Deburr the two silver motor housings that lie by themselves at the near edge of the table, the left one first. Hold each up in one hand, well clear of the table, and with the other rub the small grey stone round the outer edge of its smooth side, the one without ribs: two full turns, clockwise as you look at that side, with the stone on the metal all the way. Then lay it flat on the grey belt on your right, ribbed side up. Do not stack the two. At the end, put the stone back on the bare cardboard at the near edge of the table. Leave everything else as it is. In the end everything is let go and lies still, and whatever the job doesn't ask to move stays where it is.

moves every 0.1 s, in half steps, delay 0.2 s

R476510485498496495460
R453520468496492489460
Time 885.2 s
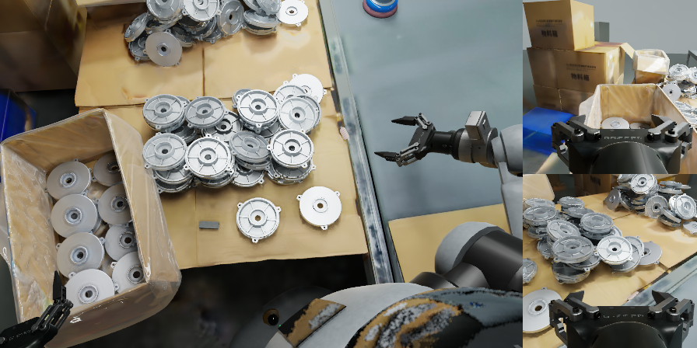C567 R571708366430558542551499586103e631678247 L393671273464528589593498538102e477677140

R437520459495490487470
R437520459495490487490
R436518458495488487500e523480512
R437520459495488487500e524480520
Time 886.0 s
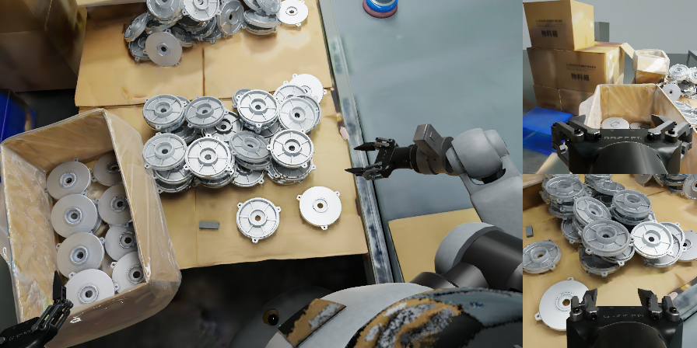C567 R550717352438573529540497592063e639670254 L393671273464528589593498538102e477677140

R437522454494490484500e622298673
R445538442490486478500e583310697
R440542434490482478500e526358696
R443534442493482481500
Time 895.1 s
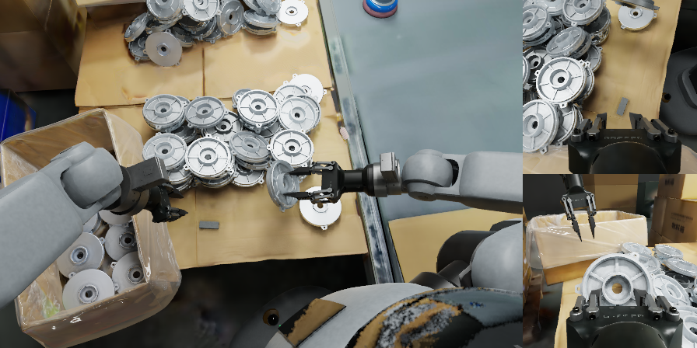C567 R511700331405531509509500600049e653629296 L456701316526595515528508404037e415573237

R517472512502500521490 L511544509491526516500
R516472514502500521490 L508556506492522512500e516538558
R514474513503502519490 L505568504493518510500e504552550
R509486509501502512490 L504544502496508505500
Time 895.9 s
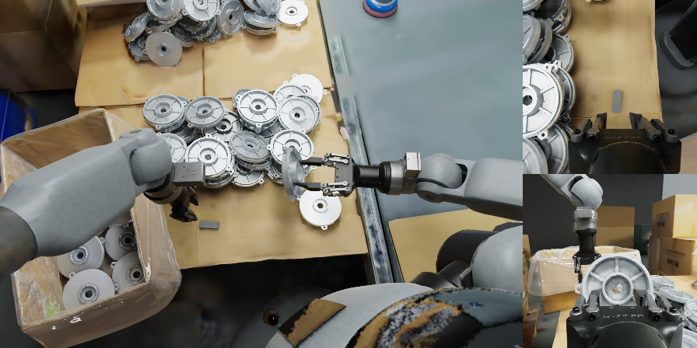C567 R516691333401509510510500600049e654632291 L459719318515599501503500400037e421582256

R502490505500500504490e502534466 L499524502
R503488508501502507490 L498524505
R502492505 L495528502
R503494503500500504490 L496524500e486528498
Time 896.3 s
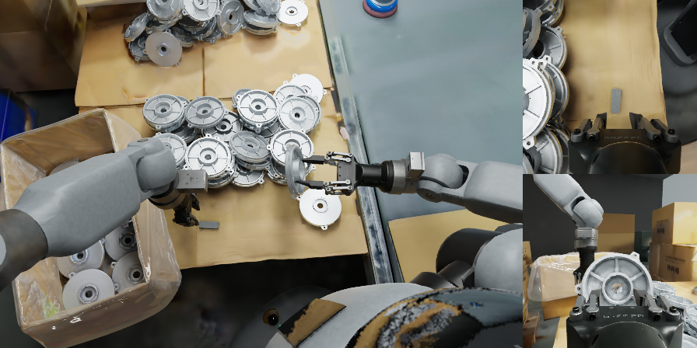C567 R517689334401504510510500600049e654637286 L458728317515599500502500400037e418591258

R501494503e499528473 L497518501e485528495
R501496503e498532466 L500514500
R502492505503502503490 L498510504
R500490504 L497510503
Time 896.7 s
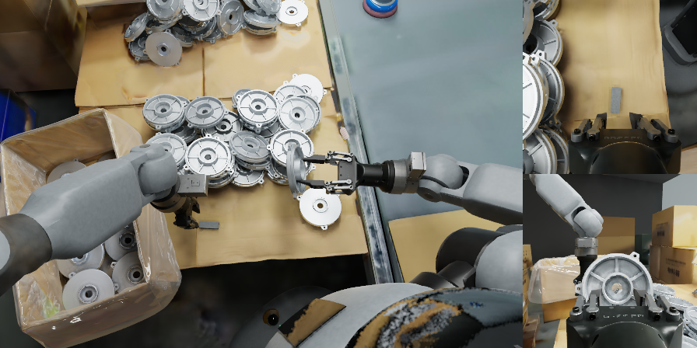C567 R517689334400503509509501600049e654639284 L458732317514599500502499400037e417595259

R500492504500500504490 L497510503
R501492503e496526479 L497510501e489520495
R501494503e495528472 L497510501e488520492
R501492507 L501504503
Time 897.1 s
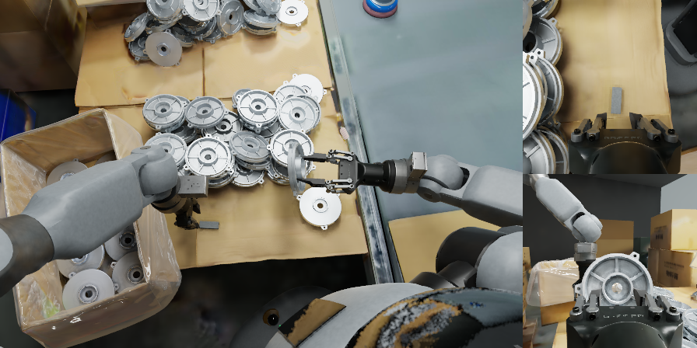C567 R517688334400501509509500600049e654641281 L457734317514599500502500400037e417596259

R500494504
hold
hold
hold
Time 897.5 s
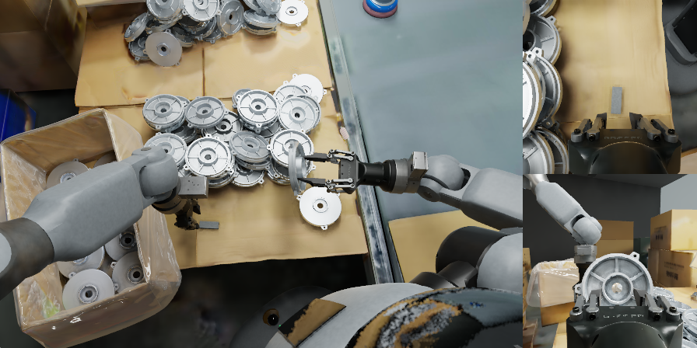C567 R517687335400501510510500600049e654644278 L457734317514599500502500400037e416600259

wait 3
L512514499500502500500
L525528498500504500500
L532534497500506500494
L524530500500506500494
L517526501500504500495e496534505
L514522502e494532499
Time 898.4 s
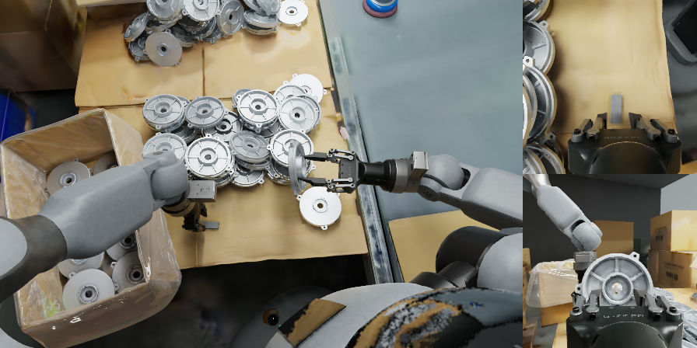C567 R517687335400500510510500600049e654644278 L462740317514599499499500400033e417603261

L513518499501502498500
L508510501
L506510501
L504514502
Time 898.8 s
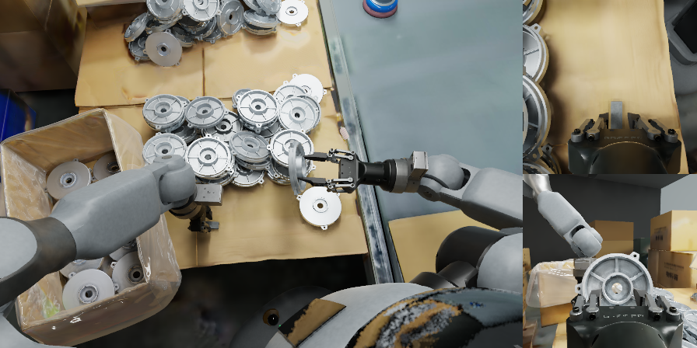C567 R517687335400500510510500600049e654644278 L464744317514599499497500400030e417608262

L502516501
L500516500e496520498
L498510499e495516496
L501504498500500500470
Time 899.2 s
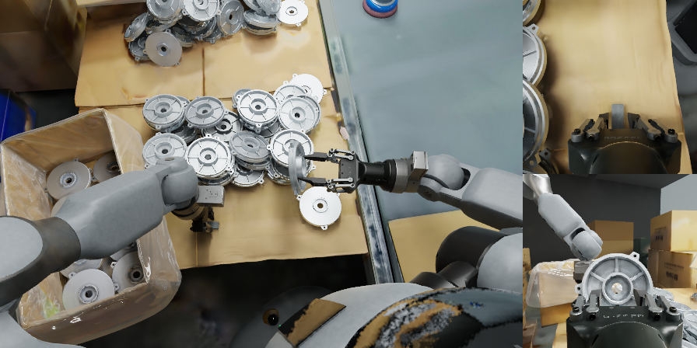C567 R517687335400500510510500600049e654644278 L465746317514599500497500400030e417609263

L501502498500500500470
L501502498500500500481
L501502498500500500482
L501502498500500500482
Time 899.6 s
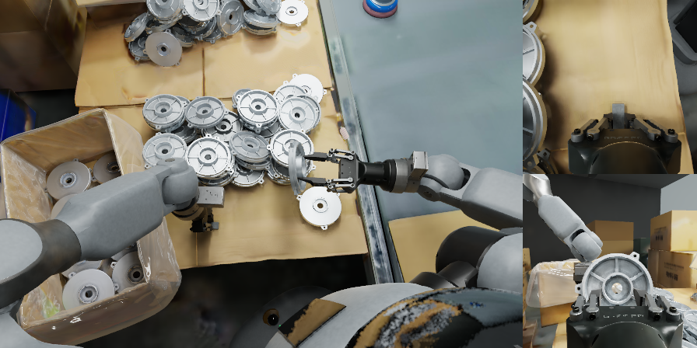C567 R517687335400500510510500600049e654644278 L465747317514599500497500400019e416611262

L501502498500500500482
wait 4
L501496498
L501492498
L504478502
L505464502503500497490
L517446510510502493490
L527436512513504491490
L545426522521506487490
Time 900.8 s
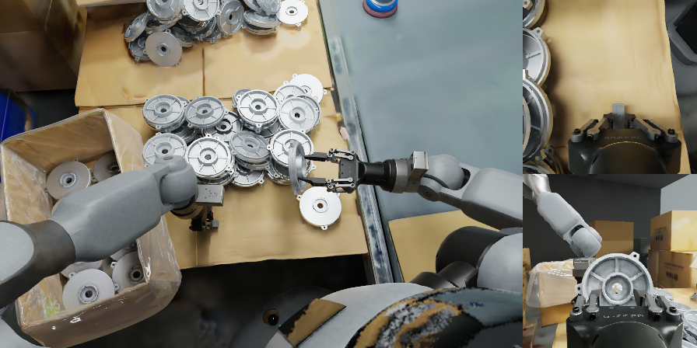C567 R517687335400500510510500600049e654644278 L465742318515599502497502400019e415608260

L550422525526506485490
L557418524528510482490
L560416527530510483490e470492449
L561416530532508483490e472498450
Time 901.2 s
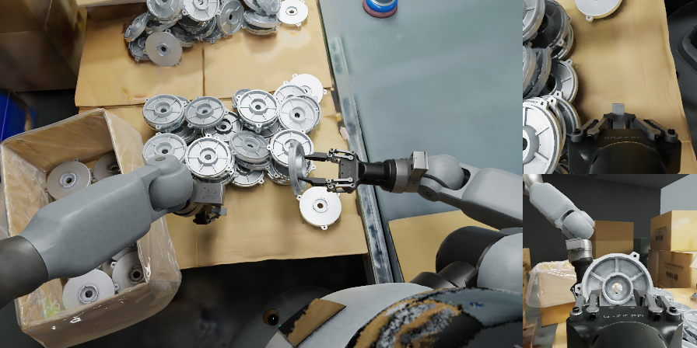C567 R517687335400500510510500600049e654644278 L473727323524596517494519402019e410602252

L565416527531510481490
L561416530531510481490
L554418535530508483490
L551420543530508483490
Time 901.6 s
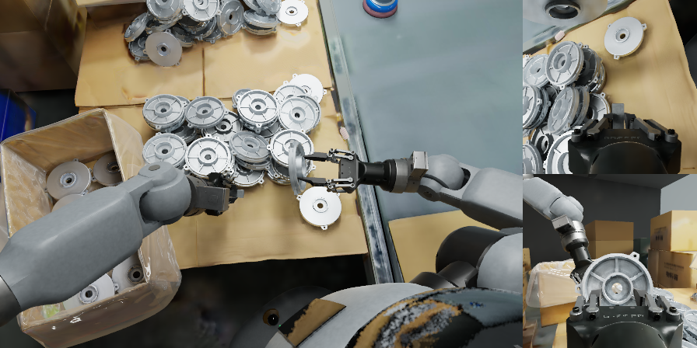C567 R517687335400500510510500600049e654644278 L486709331539584538493544410019e405602242

L547422552530508483490
L542428558526508485490
L538432563524506486490
L534440561521504487490
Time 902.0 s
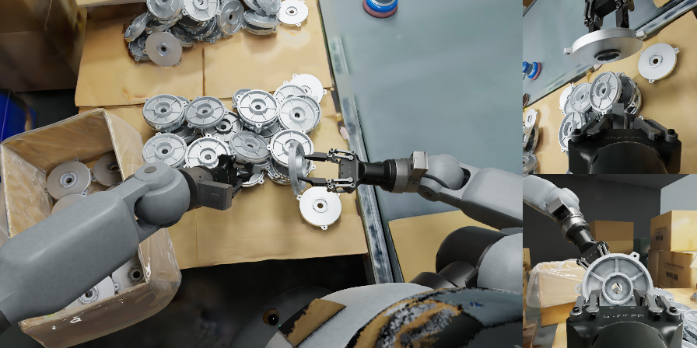C567 R517687335400500510510500600049e654644278 L496693340551569551494562422019e403603240

L535450549517504490490
L532464532511502494490
L529474519508502497490
L520486509
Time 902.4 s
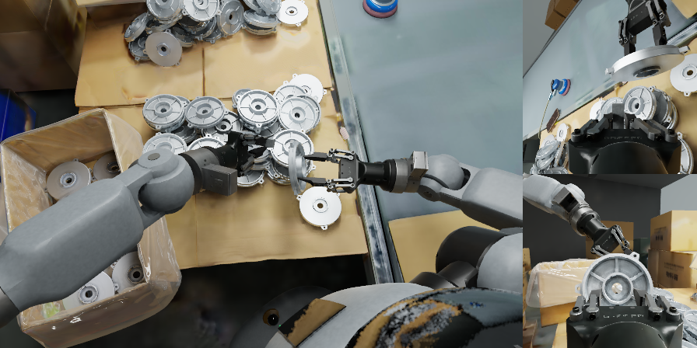C567 R517687335400500510510500600049e654644278 L502684350557559557497571429019e404604242

L514492502
L508494501
L507496499
L504496500
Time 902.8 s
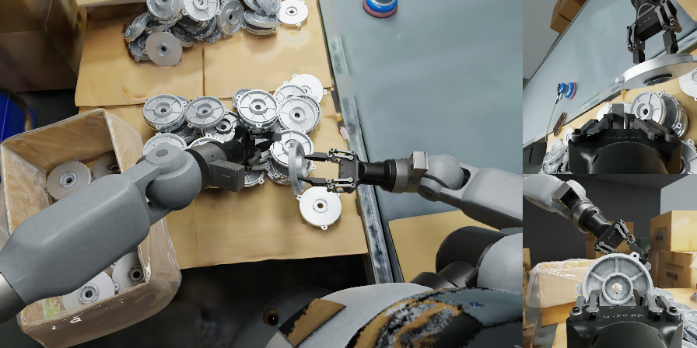C567 R517687335400500510510500600049e654644278 L505682352557558558497573431019e405604244

L504496500
L504496500
L503496499
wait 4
L519512478
L537522457
L532522462
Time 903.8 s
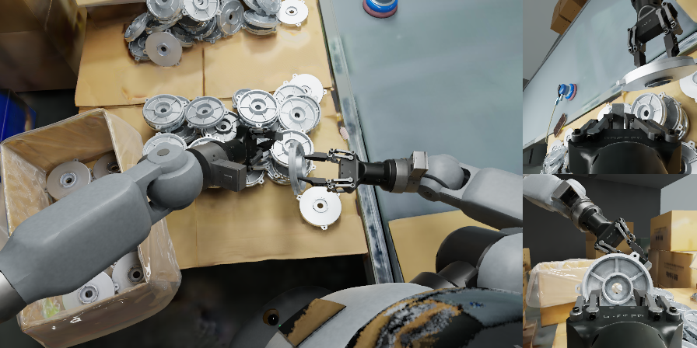C567 R517687335400500510510500600049e654644278 L506681351557557559498573432019e405604244

L510496467
L494472469
L492470455
L493478451
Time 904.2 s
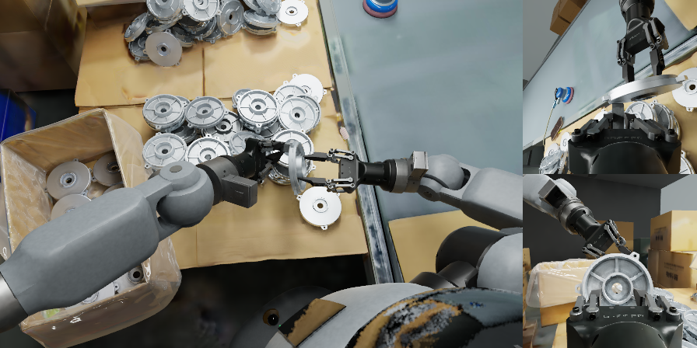C567 R517687335400500510510500600049e654644278 L510681343557557558498573431019e404604242

L499492445
L502502442
L504514443
L507520446
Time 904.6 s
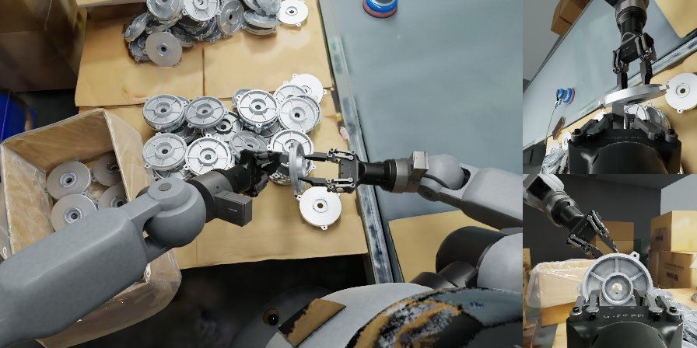C567 R517687335400500509509500600049e654644278 L508678335557557559498573431019e401602234

L509534451
L512542455
L514550465
L515552476
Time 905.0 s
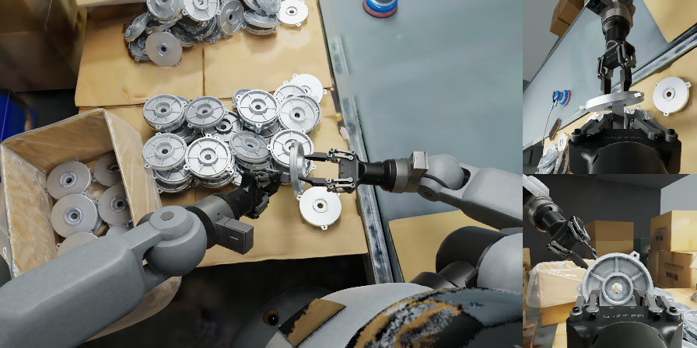C567 R517687335400500510510500600049e654644278 L509682326557557559497573432019e399604230

L516554489
L516554498
L517552512
L517550521
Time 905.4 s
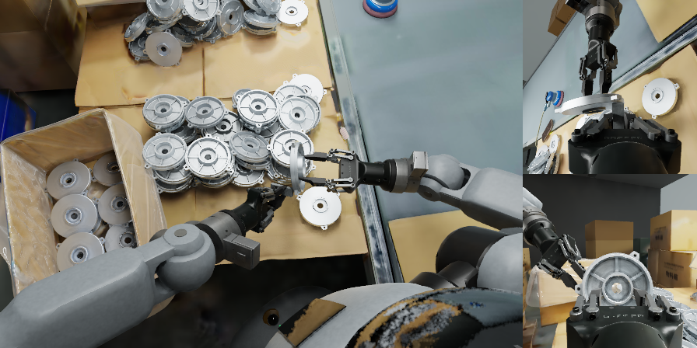C567 R518688335400501510510500600049e654644278 L512693323557557559498573432019e400610234

R499498497 L516542533
R499498497 L515538540e526502555
L510526551e529490557
L506518555
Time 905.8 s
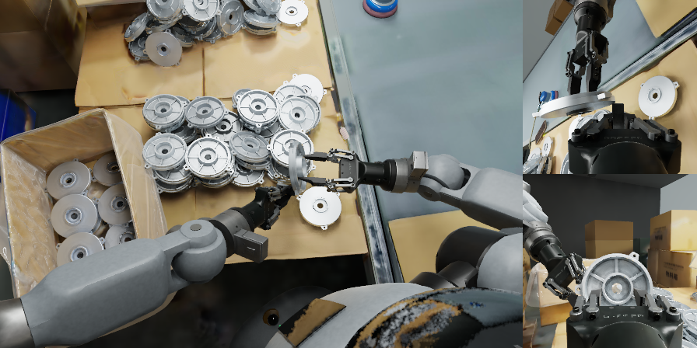C567 R518687335400501510510500600049e654644278 L516701327558557558497572431019e402614242

L499502561
L496492562
L491478559e519474526
L486468555e516464518
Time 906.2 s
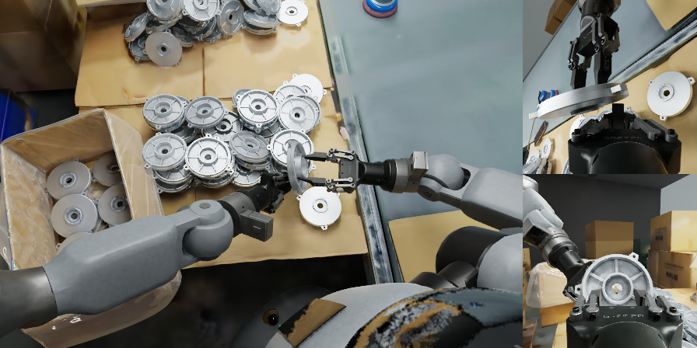C567 R517687335400500510510500600049e654644278 L518703337558557558497572431019e407613250

L482458545
L480454535
L480448520
L478444510
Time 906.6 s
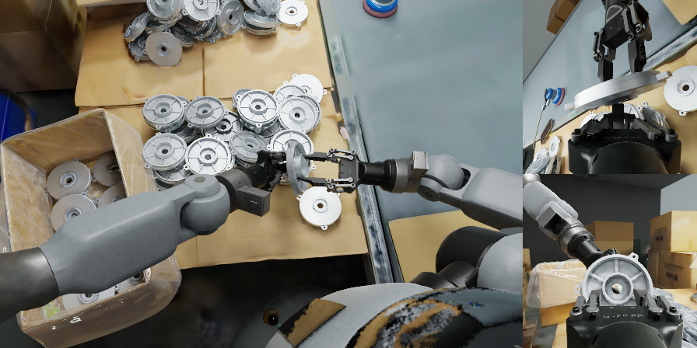C567 R517687335400500510510500600049e654644278 L515695347558558558497572431019e409606252

L482446492
L486452478
L489458466
L492462459
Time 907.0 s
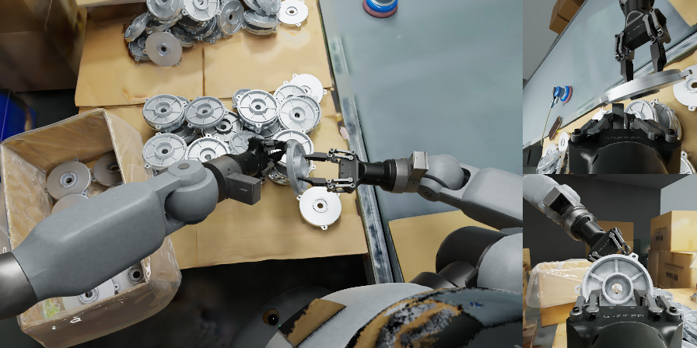C567 R517687335400500510510500600049e654644278 L511685347557558559497573431019e407601248

L497472453
L500480447
L504494443
L506504439
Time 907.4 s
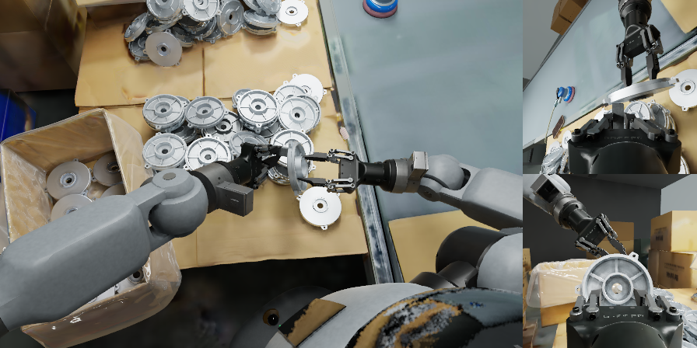C567 R517687335400500509509500600049e654644278 L508679340557557559498573432019e404597239

L507516440
L509524445
L512536453
L513544457
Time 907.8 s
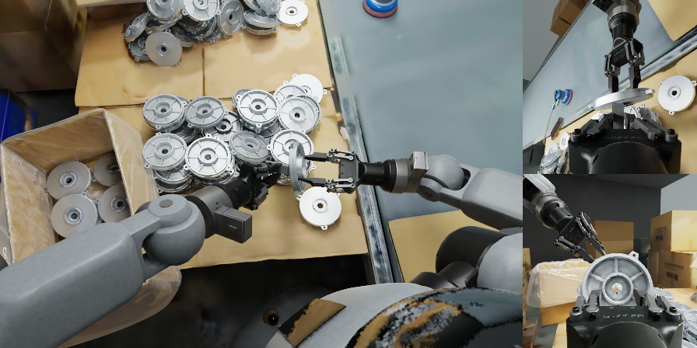C567 R517687335400500510510500600049e654644278 L509680328557557559498573432019e401598232

L514550469
L514554478
L517556492
L517556501
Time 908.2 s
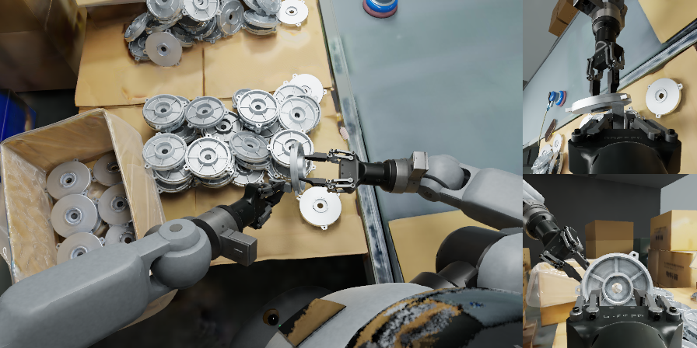C567 R518687335400501510510500600049e654644278 L511687323557557559498573432019e401602233

L517550516
R498496499 L515548524
R498496499 L514540537
L513534545
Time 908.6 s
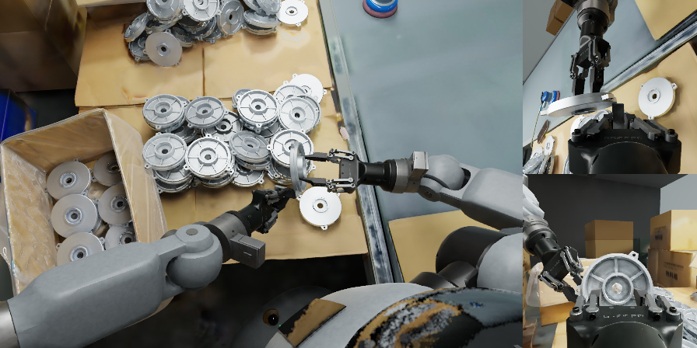C567 R518688335400501510510500600049e654644278 L515699325558557558497573431019e403608242

L509520554
L506510560
L500496564
L496488564e523480532
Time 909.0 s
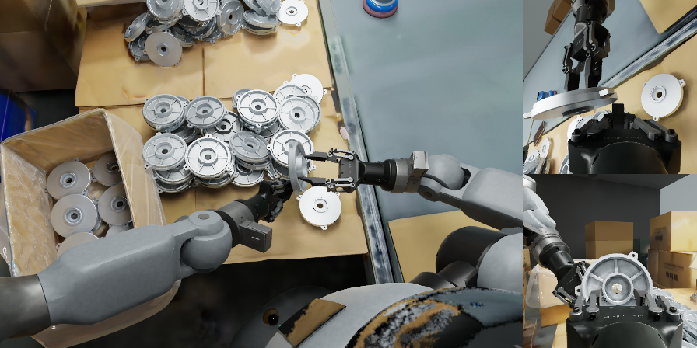C567 R517687335400500510510500600049e654644278 L517703334558558558497572431019e407611250

L489474559e519470522
L485464553
L482456540
L482450531
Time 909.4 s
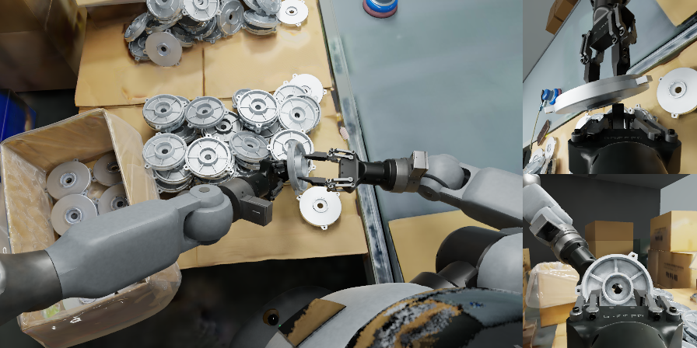C567 R517687335400500510510500600049e654644278 L517699344558557558497572431019e410607254

L480444515
L480442506
L482448487
L485454474
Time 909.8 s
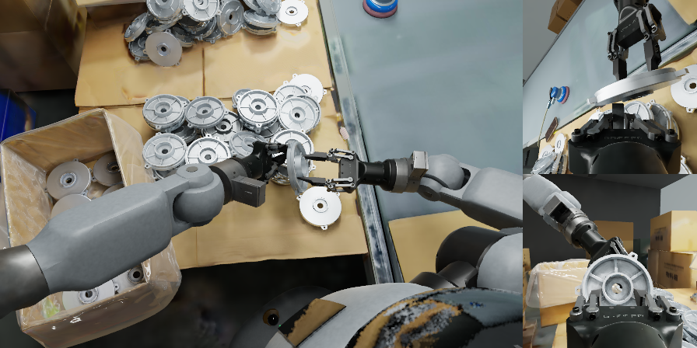C567 R517687335400500510510500600049e654644278 L513690348557558558497572431019e409602251

L490462463
L493466457
L496476450
L500482445
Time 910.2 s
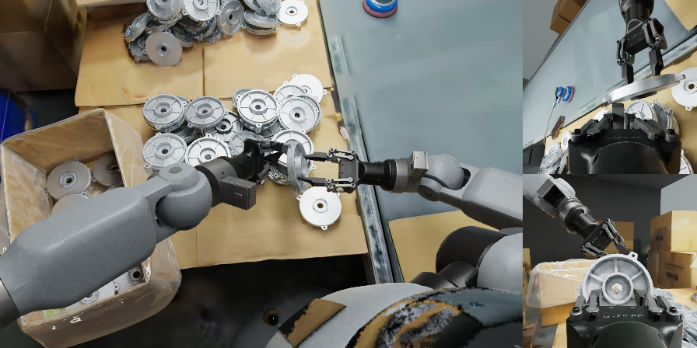C567 R517687335400500510510500600049e654644278 L509681343557557559498573431019e406597243

L505498441
L507506442
L506508461
L507514470
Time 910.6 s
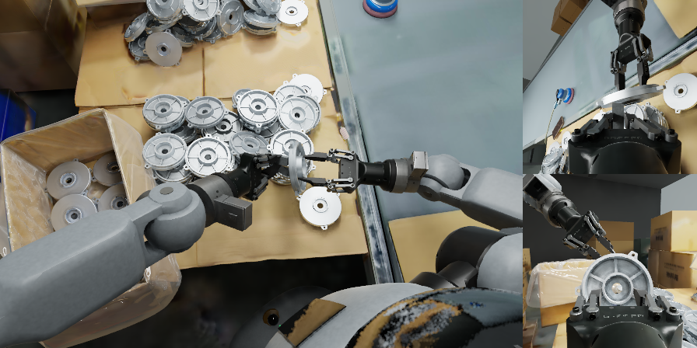C567 R517687335400500510510500600049e654644278 L508678332557557559498573431019e403595235

L505520469
L507522464
L505514478
L498514486
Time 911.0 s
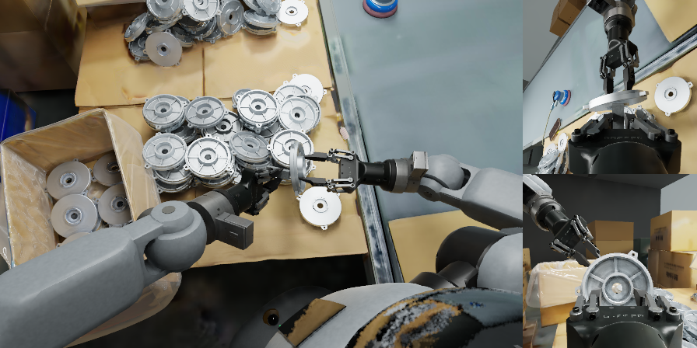C567 R517687335400500510510500600049e654644278 L509680327557557559497573432019e402596232

L494516489
L491516491
L490514493
L490514493
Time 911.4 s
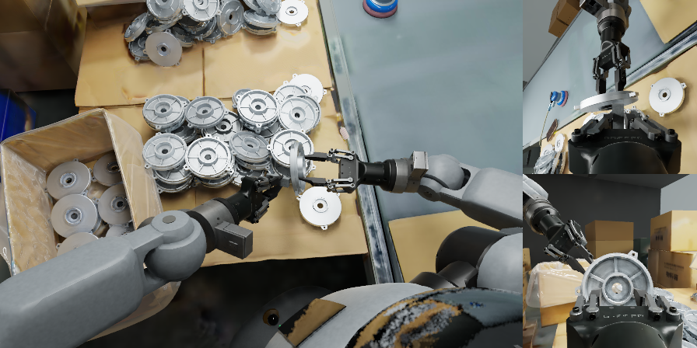C567 R517687335400500510510500600049e654644278 L508683325558557558497573431019e401597231

L491514491
L492512494
L495508496
L498504499
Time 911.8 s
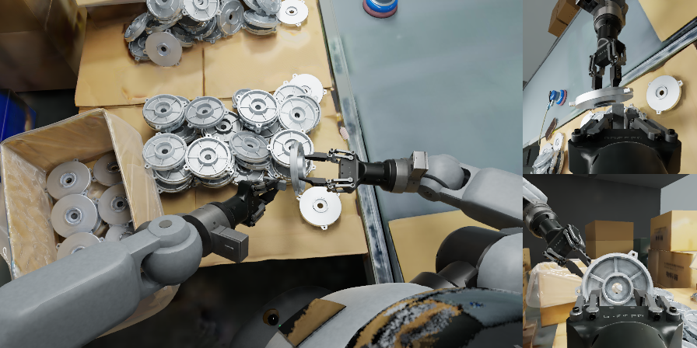C567 R517687335400500510510500600049e654644278 L507685323558557558497573431019e400598230

hold
L498504499
L498504499
hold
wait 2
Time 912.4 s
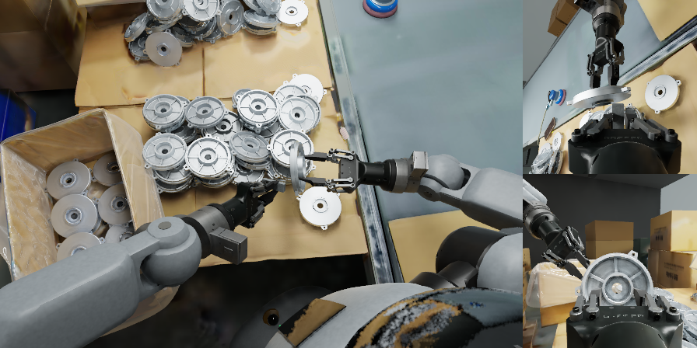C567 R517687335400500510510500600049e654644278 L507686323558557558497573431019e400598229

R507502503 L493502501
R514502504 L488504501
R533512519500500489490 L479510504497498501490
R550520531499500482490 L472514503
R555526542499500478490e509470495 L468518503495498502490
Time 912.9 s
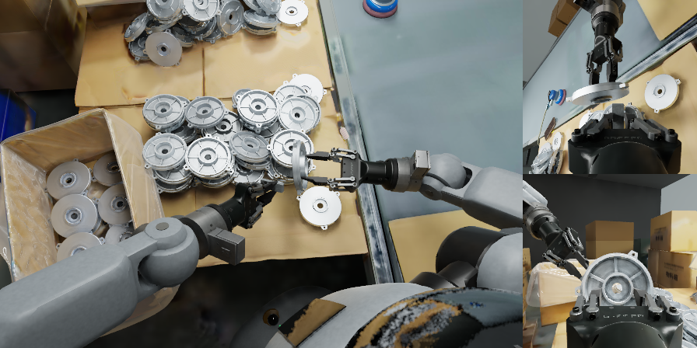C567 R520688336400503509509500600049e654643278 L505687323558558558497572431019e400599228

R555530544500500476490 L469522501493498506490
R554528546500500476490 L471520502493498506490
R552528545500500476490 L471524500490498507490
R552530545500502476490 L469528501489496506490
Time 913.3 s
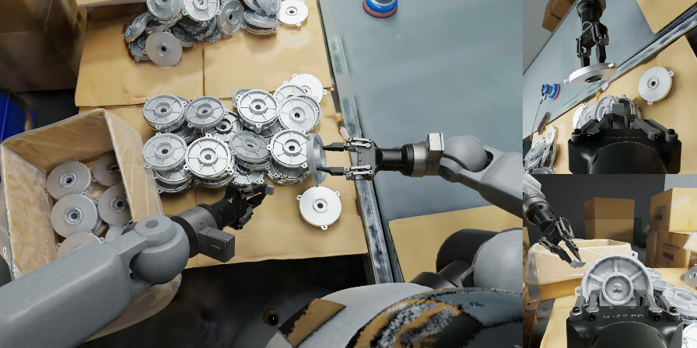C567 R531693345402519509509499600049e656638278 L499691323556561556496569428019e400598227

R554530546500502476490 L469530501488496508490
R533520528500500485490e503476519 L479520502491498505490
R533518530500500485490e500474524 L481522503490498507490
R544528535498498479490 L475532497485496509490
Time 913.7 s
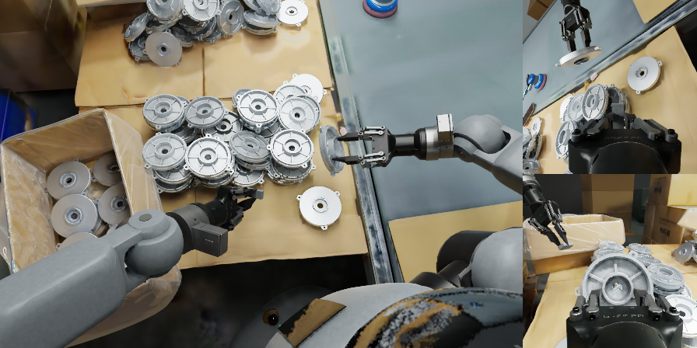C567 R540698352406533509509498600049e656634280 L495695322552567552495564423019e400597228

R555532549498500475490 L470538498484496511490
R534520531500500485490 L479522502490498507490
R533518530500500485490 L479524502490496507490
R545528536498500479490 L474532499485496509490
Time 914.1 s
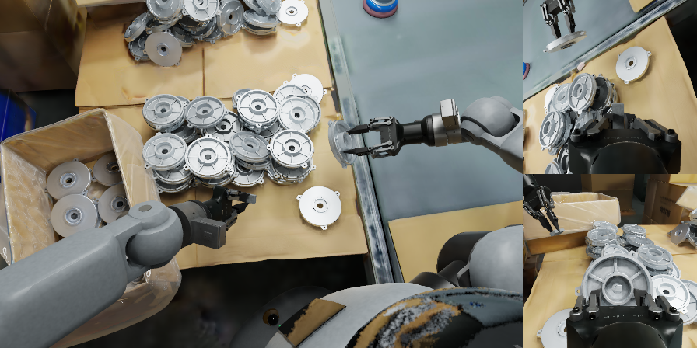C567 R548703359411545508508498600049e656630284 L490702322548575547493556417019e401596231

R555528549500502476490 L471540496483496510490
R535518529500500485490e496480523 L479524502490496507490
R533518528500500485490e497478527 L480524500490496507490
R545528536498500479490 L477532496485496509490
